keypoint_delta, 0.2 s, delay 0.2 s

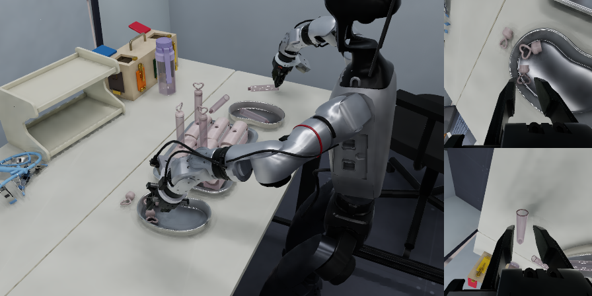R 183 696 1352, -20 95 25, 11 28 -95, 32. L -145 692 731, -46 84 29, 88 39 25, 31. Camera 735, 0 58 81, 100 0 0

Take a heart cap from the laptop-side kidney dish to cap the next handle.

R496513506495498504494501496 L493516505498500499499499499
